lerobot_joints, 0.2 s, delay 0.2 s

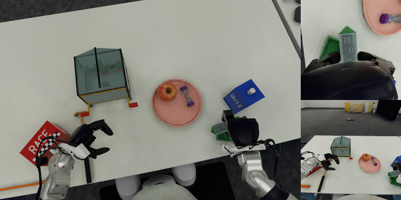R joints 34 -75 7 -37 -28 37 -12, 249 -273 90, 32 2 -95, 93 16 32, 34, tips -20 61 131, -20 100 124, -47 35 52. L joints -9 64 -20 -19 -23 22 -24, 266 132 125, -26 -77 -58, 95 -33 1, 38, tips 21 60 133, 18 101 131, 49 36 55. Camera 181 6 755, 30 -5 -95, -18 -98 0
{"right_j1.pos": 34.4, "right_j2.pos": -75.0, "right_j3.pos": 6.9, "right_j4.pos": -36.5, "right_j5.pos": -28.1, "right_j6.pos": 36.6, "right_j7.pos": -12.3, "right_grip.pos": 35, "right_thumb_x.pos": -20.0, "right_thumb_y.pos": 61.5, "right_thumb_z.pos": 131.3, "right_index_x.pos": -20.1, "right_index_y.pos": 100.0, "right_index_z.pos": 124.3, "right_middle_x.pos": -47.4, "right_middle_y.pos": 34.8, "right_middle_z.pos": 52.2, "left_j1.pos": -9.3, "left_j2.pos": 63.8, "left_j3.pos": -20.2, "left_j4.pos": -19.4, "left_j5.pos": -22.6, "left_j6.pos": 22.4, "left_j7.pos": -23.9, "left_grip.pos": 39, "left_thumb_x.pos": 21.1, "left_thumb_y.pos": 60.2, "left_thumb_z.pos": 132.8, "left_index_x.pos": 18.3, "left_index_y.pos": 101.4, "left_index_z.pos": 130.8, "left_middle_x.pos": 49.1, "left_middle_y.pos": 36.2, "left_middle_z.pos": 55.3}

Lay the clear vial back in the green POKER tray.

{"right_j1.pos": 34.8, "right_j2.pos": -75.2, "right_j3.pos": 0.5, "right_j4.pos": -31.2, "right_j5.pos": -18.3, "right_j6.pos": 39.2, "right_j7.pos": -4.1, "right_grip.pos": 0, "right_thumb_x.pos": -19.9, "right_thumb_y.pos": 62.3, "right_thumb_z.pos": 131.1, "right_index_x.pos": -20.3, "right_index_y.pos": 100.7, "right_index_z.pos": 124.5, "right_middle_x.pos": -47.4, "right_middle_y.pos": 34.8, "right_middle_z.pos": 52.2, "left_j1.pos": -9.4, "left_j2.pos": 63.8, "left_j3.pos": -20.2, "left_j4.pos": -19.4, "left_j5.pos": -22.6, "left_j6.pos": 22.4, "left_j7.pos": -23.9, "left_grip.pos": 46, "left_thumb_x.pos": 21.1, "left_thumb_y.pos": 60.2, "left_thumb_z.pos": 132.8, "left_index_x.pos": 18.2, "left_index_y.pos": 100.8, "left_index_z.pos": 130.6, "left_middle_x.pos": 49.1, "left_middle_y.pos": 36.2, "left_middle_z.pos": 55.2}
